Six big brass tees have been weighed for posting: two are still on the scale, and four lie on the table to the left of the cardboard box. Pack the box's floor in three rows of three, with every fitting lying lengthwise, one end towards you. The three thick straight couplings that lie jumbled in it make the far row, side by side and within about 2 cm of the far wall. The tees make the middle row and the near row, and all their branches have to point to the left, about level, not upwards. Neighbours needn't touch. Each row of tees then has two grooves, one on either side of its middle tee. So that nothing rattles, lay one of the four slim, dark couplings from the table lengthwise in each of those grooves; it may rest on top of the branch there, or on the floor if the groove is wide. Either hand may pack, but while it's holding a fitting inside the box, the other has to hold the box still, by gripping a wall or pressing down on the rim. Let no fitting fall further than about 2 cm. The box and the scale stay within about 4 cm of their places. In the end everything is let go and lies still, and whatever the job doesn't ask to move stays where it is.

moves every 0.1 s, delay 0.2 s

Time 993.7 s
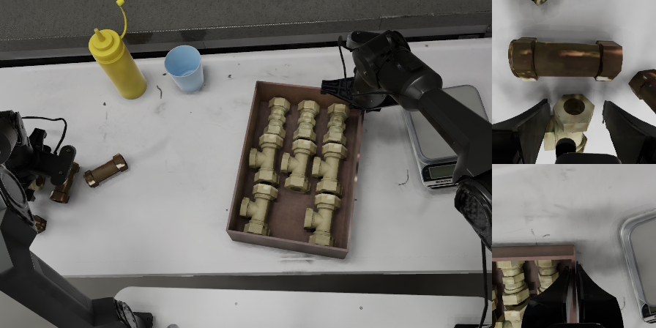C568 R534695352503598518598500481004 L368707325473596496482491402063

L500499500501500500460
L500499500501500500460
L500499500500500500460
L500499500500500500460
L500499500500500500460
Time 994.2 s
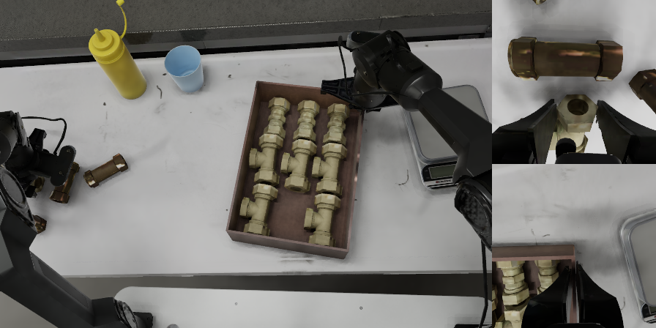C568 R534695352503598518598500481004 L368707325473596496482491402047

L500499501501500500460
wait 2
L503486500502495499490
L507472500505489499490
L529462499511477497490
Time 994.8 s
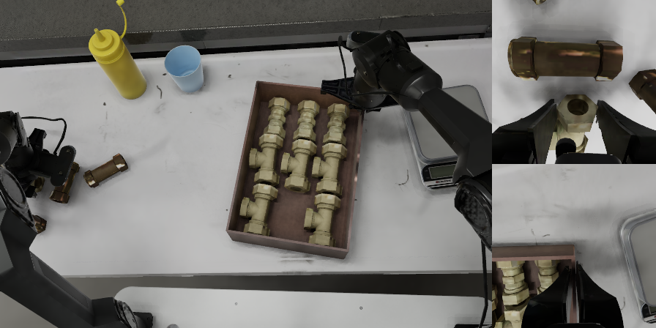C568 R534695352503598518598500481004 L368707325473596496483491402047

L549457500515468495490
L568460500516467493490
L578465500515470491490
L580469499512475490490
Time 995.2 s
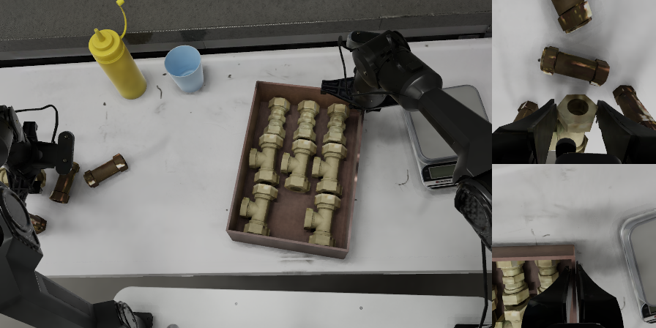C568 R534695352503598518598500481004 L377696324477597501508503400047

L580470499510478490490
L581473499509482489490
L582474498508484488490
L583477498507486486490
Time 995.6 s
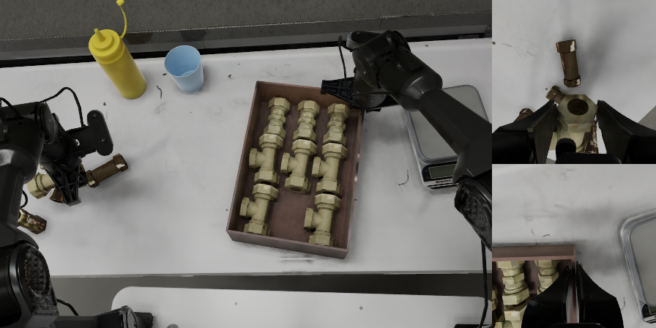C568 R534695352503598518598500481004 L403685322485598509535514407047

L584478498507487485490
L585481499505488484490
L586481499504488483490
L587483501501487482490
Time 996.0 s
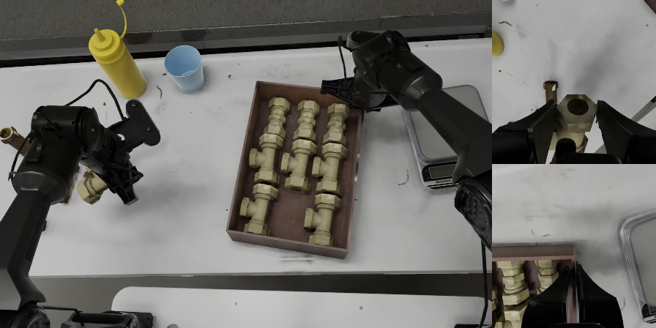C568 R534695352503598518598500481004 L430677319496599516550515415047

L589483501499485482490
L590488501494482482490
L591494500490480483490
L591504499486475484490
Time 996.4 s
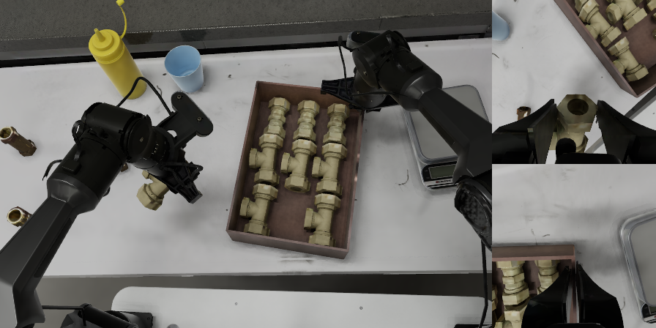C568 R534695352503598518598500481004 L460671316512598517566505425047

L592510498484472486490
L583525498481468490490
L574537499480466492490
L553543500482470497490
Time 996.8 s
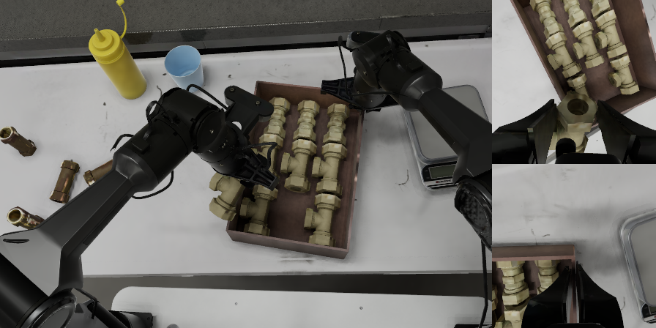C568 R534695352503598518598500481004 L483674314518598507582489443047

L536543501484475501490
L523524501490485501490
L516507500496492499490
L514496500499497496490
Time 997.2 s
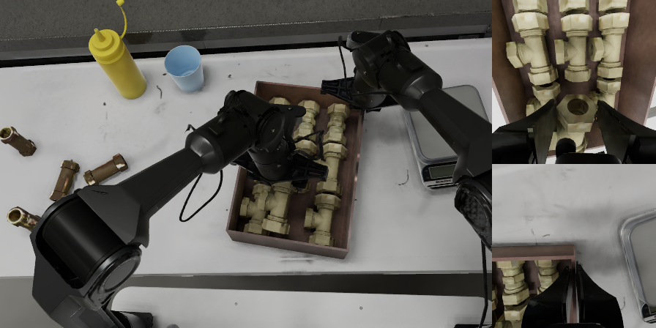C568 R534695352503598518598500481004 L496690313515599493595484474047

L513493499500498496490
L512493499500499496490
L512493499500499496490
L510494499500499497490
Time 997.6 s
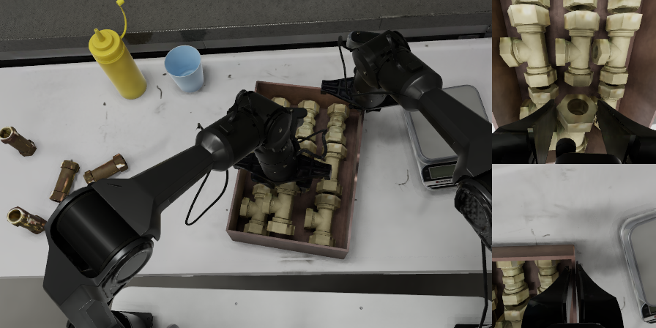C568 R534695352503598518598500481004 L497692313514599492597485479047

L506496499
L503498499
hold
hold
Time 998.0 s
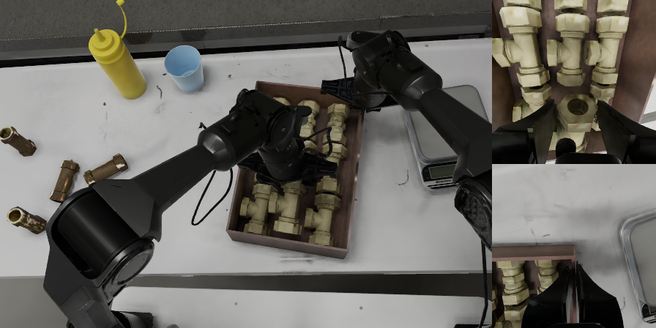C568 R534695352503598518598500481004 L500690313516598492596482480047

hold
L499501499498500502490
L499503497496500504490
L499520497494500506490
L497538496493501507490
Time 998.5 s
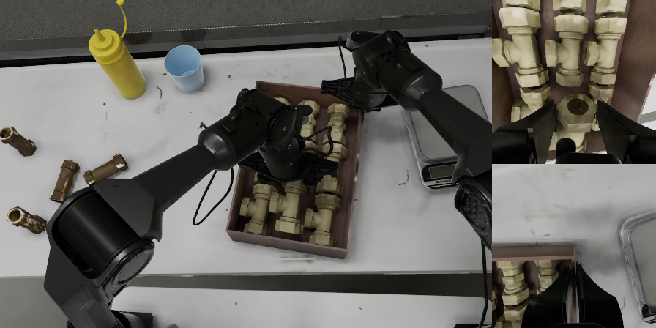C568 R534695352503598518598500481004 L501690314517598492596482480047

L496542497492501508490
L496537498493501508490
L497522499495501506490
L498508499498501503490
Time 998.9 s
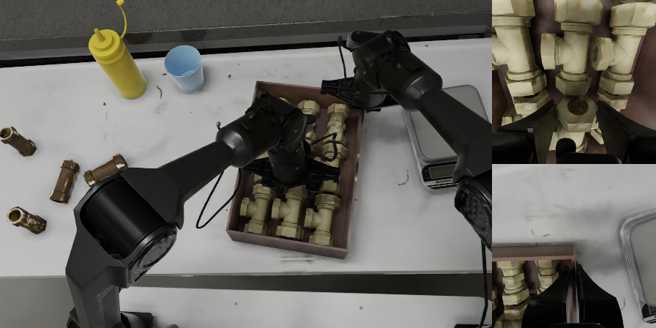C568 R534695352503598518598500481004 L500702313509598484598488482047

L496501498
L496500498
L496500498
L496500498
